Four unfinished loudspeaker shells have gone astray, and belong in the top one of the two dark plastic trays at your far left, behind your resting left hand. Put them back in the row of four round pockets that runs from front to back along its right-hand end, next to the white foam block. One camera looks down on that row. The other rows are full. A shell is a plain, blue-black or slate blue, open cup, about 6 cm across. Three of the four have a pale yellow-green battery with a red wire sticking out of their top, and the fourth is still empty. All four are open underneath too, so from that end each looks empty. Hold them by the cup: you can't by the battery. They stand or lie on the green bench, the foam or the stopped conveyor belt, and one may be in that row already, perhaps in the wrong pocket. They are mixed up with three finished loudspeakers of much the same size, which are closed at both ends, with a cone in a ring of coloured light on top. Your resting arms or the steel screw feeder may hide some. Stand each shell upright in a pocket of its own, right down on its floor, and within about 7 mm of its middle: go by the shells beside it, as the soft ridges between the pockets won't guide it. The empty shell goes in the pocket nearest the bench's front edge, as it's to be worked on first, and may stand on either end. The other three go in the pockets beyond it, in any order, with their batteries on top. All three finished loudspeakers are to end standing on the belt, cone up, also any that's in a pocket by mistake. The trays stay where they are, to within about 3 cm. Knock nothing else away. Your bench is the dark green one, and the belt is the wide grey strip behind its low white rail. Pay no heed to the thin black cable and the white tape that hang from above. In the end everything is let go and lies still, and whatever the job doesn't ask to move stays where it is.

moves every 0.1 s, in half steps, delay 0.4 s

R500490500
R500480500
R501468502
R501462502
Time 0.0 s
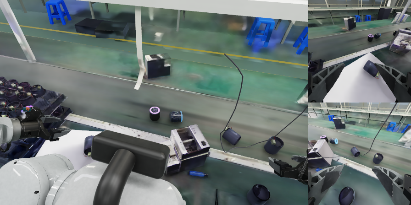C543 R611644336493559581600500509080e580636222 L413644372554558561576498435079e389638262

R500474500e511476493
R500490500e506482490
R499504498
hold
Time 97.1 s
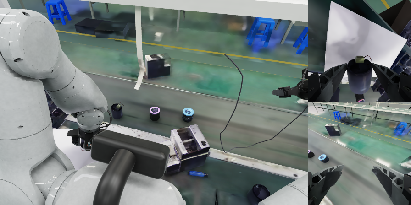C543 R635624402483564575597500522078e597577294 L432666364471595511406474476061e444533321

L474390617547438437490e397502426
L452372621551432428490e389514418
L424358616553430421490e381532414
L394356606556430416490e379550415
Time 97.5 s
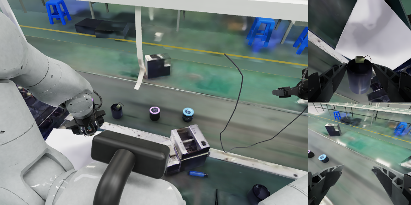C543 R635624402483564575597500522078e597577294 L433655379492597525416507446061e431531313

L366364588554428411490e381568420
L342388568550430410490e388586431
L329418549546434411490e396600443
L327458535538438413490e406610459
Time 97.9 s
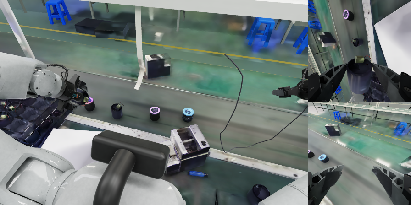C543 R635624402483564575597500523078e597577294 L422629403520576561469564430061e409535297

L335496526533442416490e419616476
L354532521526448420490e432616494
L381562520519454426490e444610509
L409578525514460436490e458600522
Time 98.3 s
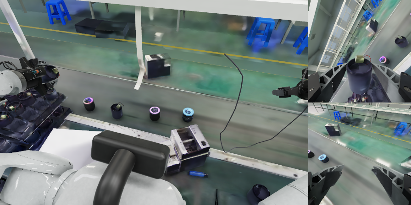C543 R635624402483564575597500523078e597577294 L395609416520539590541580456061e388550285

L437584527508468444490e469588531
L458582528504474453490e478574535
L474572526502478462490e487558535
L488558524500484471490e492544531
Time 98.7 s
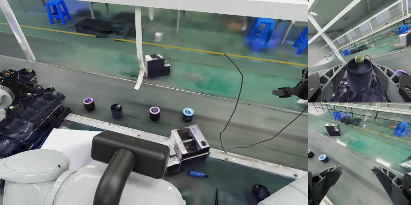C543 R635624402483564575597500523078e597577294 L362616421494514599592539500061e373575284

L495542520501490479490e494530524
L497524511499494490490e498518515
L497508505e500506506
hold
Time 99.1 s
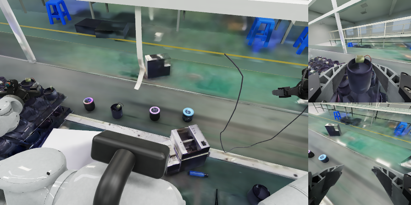C543 R635624402483564575597500523078e597577294 L355633427481516597598507518061e369589290

hold
hold
hold
hold
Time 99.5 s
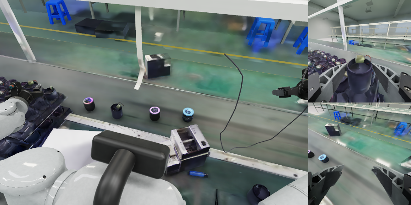C543 R635624402483564575597500523078e597577294 L354637429479517596598500522061e368593293

hold
L501512498
L501524496
L502532493
L500520494
L499520498
L500526500
L501534498
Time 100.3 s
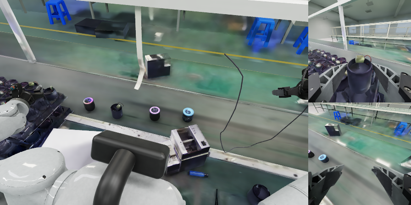C543 R635624402483564575597500523078e597577294 L354640428478517596598500522061e368593294

L499532498
L499528498
L500526500
L500524500
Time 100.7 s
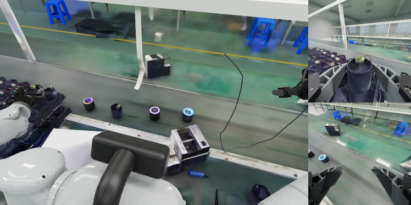C543 R635624402483564575597500523078e597577294 L354644428478517596598500522061e368593296

L501522498
L501520498
L499520498
L500516500
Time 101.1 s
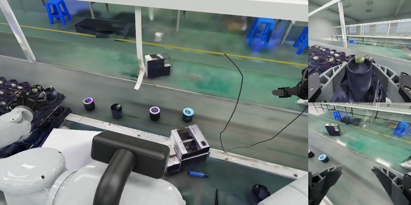C543 R635624402483564575597500523078e597577294 L354649428478517596598501522061e368594298

L500516500
L500514500
L499512498
L501510498
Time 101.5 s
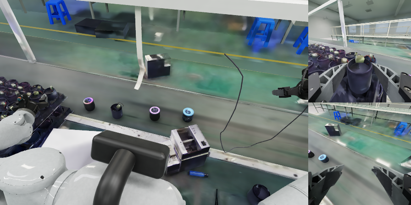C543 R635624402483564575597500523078e597577294 L354653428478517596598501522061e368595300

L502510499
L502510499
L499508498
L499508498
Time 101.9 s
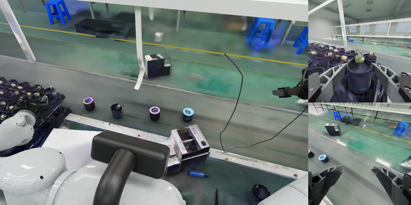C543 R635624402483564575597500523078e597577294 L354655428478517596598501522061e368596301

L500508500
L500508500
L499508498
L501508498
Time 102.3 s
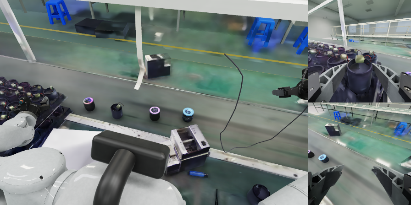C543 R635624402483564575597500523078e597577294 L354657428478518596598501522061e368596302

L502508499
L500506500
L500506500
L502508499
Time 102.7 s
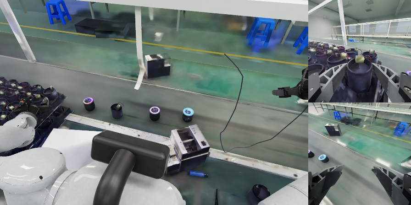C543 R635624402483564575597500523078e597577294 L354658428478517596598501522061e368596303

L501508498
L499504498
hold
hold
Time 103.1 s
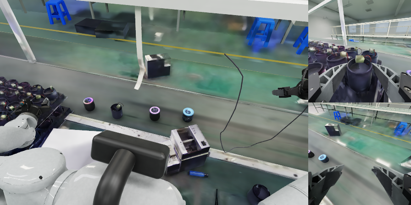C543 R635624402483564575597500523078e597577294 L354659428478517596598501522061e368597304

hold
L500504500
L500506500
L502508499
L501508498
L501506498
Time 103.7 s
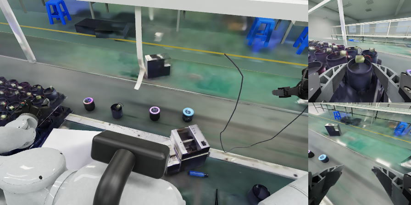C543 R635624402483564575597500523078e597577294 L354660428478517596598501522061e369597304

L501506498
L501506498
L501506498
L501506498
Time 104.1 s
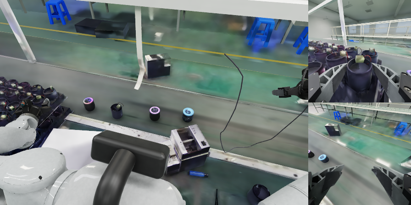C543 R635624402483564575597500523078e597577294 L354660428478517596598500522061e369597305

L501506498
L501506498
L499506498499500498514
L499506498499500498509
L501504498498500501506
L499492502
L499492502
L499494502
L499468502
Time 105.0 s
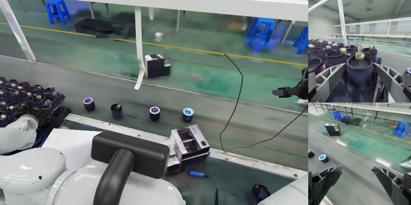C543 R635624402483564575597500523078e597577294 L355662427478518596598500522070e369597305

L498440501
L501418502504500499509
L503410503502500499509
L503406503502500499505
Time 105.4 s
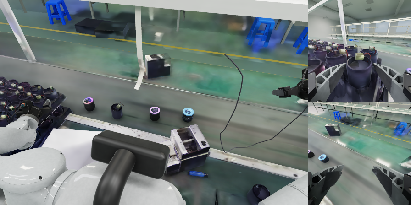C543 R635624402483564575597500523078e597577294 L355661428478518596598500522070e369597305

L503402503
L502442501
L502478501
hold
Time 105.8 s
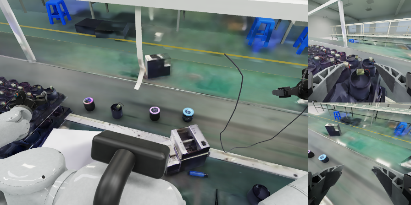C543 R635624402483564575597500523078e597577294 L354646427478519596597500522078e368594296

hold
hold
L515504508498500501500e500500508
L556516532491504498500e499502534
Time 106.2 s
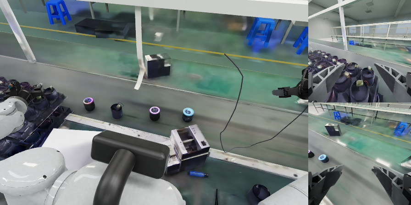C543 R635624402483564575597500523078e597577294 L354636428478517596598500522078e368592293

L620534559482510496500e501506566
L676552568476514496500e507516594
L722570556470518496500e515532608
L747584530465520495500e526550611
L750584498465522495500e535566605
L737572471468522496500e543576590
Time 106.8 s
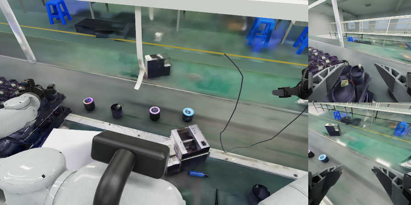C543 R635624402483564575597500523078e597577294 L365640434480524595598500521078e368593299

L704560451470520496500e546584568
L663546443476516494500e542580547
L613528451482510496500e535564530
L566514468489506499500e523540517
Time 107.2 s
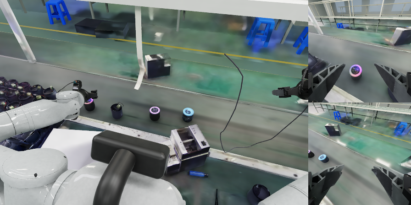C543 R635624402483564575597500523078e597577294 L418658439493550586600502507078e374604323

L526504489e510516506
L506500498
hold
hold
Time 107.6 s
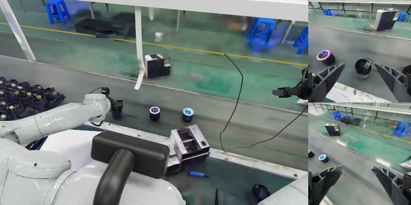C543 R635624402483564575597500523078e597577294 L447667429502564577600501497078e382618332

hold
L499512504
L501524510
L499528511
L498520507
L498518507
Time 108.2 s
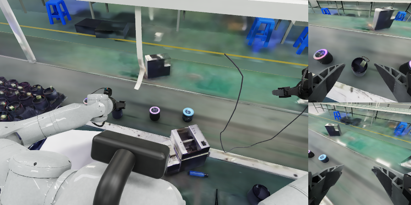C543 R635624402483564575597500523078e597577294 L449667428503564577600500496078e383620333

L500518508
L500522506
L500518506
L500518506
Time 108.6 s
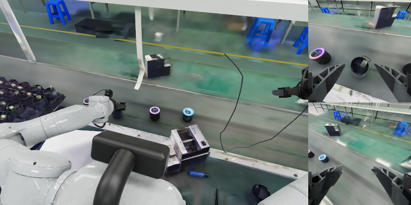C543 R635624402483564575597500523078e597577294 L449671430503564577600500496078e384622334

L500516506
L500514506
L502512506
L501512504
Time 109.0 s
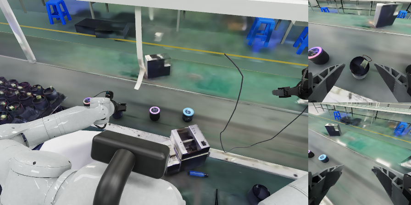C543 R635624402483564575597500523078e597577294 L449674431503564576600500496078e385623334

L499510504
L499510504
L501510504
L501508502
